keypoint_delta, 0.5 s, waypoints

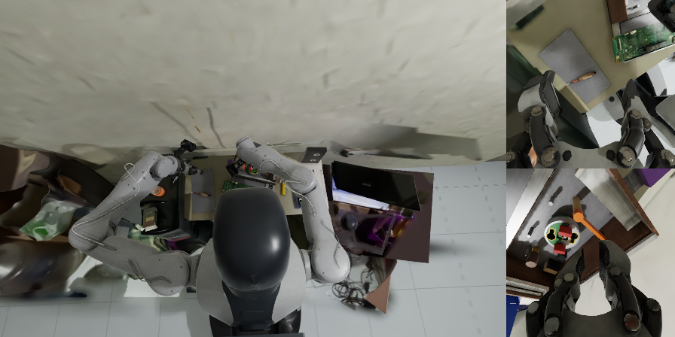R -56 1221 439, -6 99 11, -56 -13 82, 17. L -299 1074 349, 35 91 22, 85 -21 -48, 77. Camera 1280, -1 95 31, 100 2 0

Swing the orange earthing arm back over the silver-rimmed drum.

R498497503511500514483498499 L500500500504499498496501502
